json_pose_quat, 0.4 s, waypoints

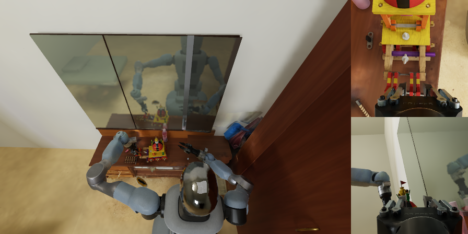R 516 63 241, 28 91 32, 95 -23 -21, 35. L 480 454 118, 4 -23 -97, -99 -15 -1, 34. Camera -124 76 1340, 66 2 -75, 3 -100 0
{"right": {"position": [0.516, 0.063, 0.241], "rotation": [0.550, -0.507, -0.292, -0.596], "gripper": 0.035}, "left": {"position": [0.480, 0.454, 0.118], "rotation": [0.073, 0.754, -0.647, 0.091], "gripper": 0.034}}

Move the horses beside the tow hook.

{"right": {"gripper": 0.036}, "left": {"position": [0.480, 0.451, 0.104], "rotation": [0.074, 0.754, -0.647, 0.090], "gripper": 0.000}}
